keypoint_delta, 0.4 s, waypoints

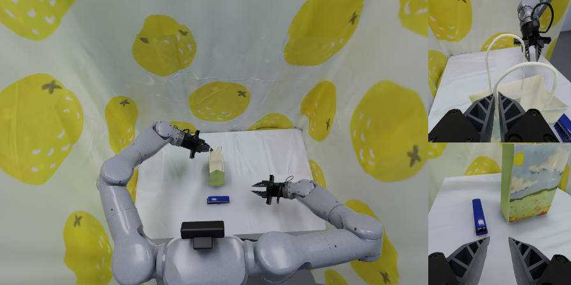R 169 1107 333, -85 48 21, 24 0 97, 22. L -40 1000 494, 87 49 -11, -15 5 -99, 3. Camera 1239, -2 88 47, 100 2 0

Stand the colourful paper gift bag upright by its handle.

R501500499498499496500499505 L500500501494501469504498528
